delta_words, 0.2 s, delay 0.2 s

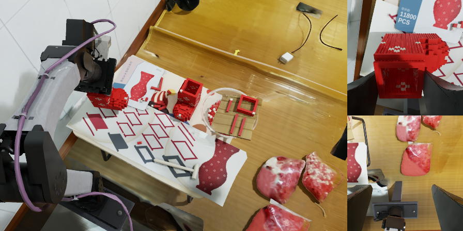R 362 488 155, 24 86 45, 89 0 -46, 87. L -210 675 421, 3 90 44, 99 3 -14, 55. Camera 800, 1 89 45, 100 -1 0

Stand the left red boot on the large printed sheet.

R right 0 tipaway 0 L left 5 down 27 near 32 tipnear 2 cw 1 tipright 1 close 13
